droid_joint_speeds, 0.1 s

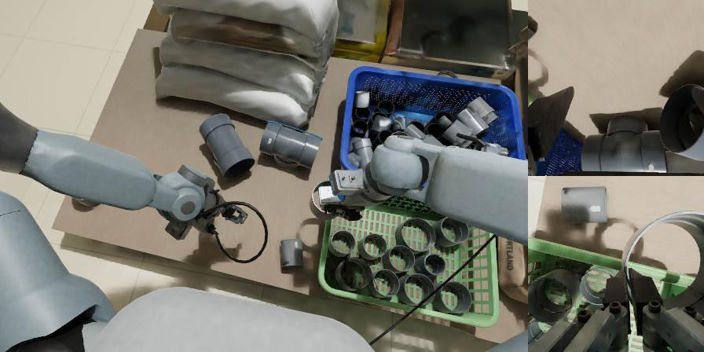R joints 63 49 -113 117 51 -25 -41, 348 -135 225, -6 19 -98, 96 27 -1, 4. L joints 127 47 -59 -129 50 -7 33, 340 124 153, 26 -23 -94, 44 89 -10, 93. Camera 107 -6 1026, 36 7 -93, 18 -98 0

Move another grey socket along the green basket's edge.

[0.17, -0.39, -0.46, -0.13, -0.36, 0.37, -0.24, 1.00, 0.24, 0.58, -0.53, 0.58, -1.45, -0.38, 0.22, 0.14]
